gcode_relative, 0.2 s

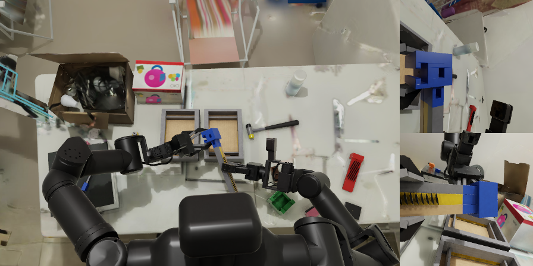R 300 -69 178, 28 91 -30, 29 -38 -88, 50. L 412 1 176, 35 -89 -30, -93 -31 -17, 42. Camera 36 23 1308, 33 0 -94, -3 -100 -1

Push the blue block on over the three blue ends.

T1 G91 G1 X0.0 Y0.0 Z0.0 A0.0 B0.0 C0.0 S8.9
T2 G91 G1 X-6.5 Y-2.0 Z-1.1 A-0.1 B0.1 C0.0 S37.1
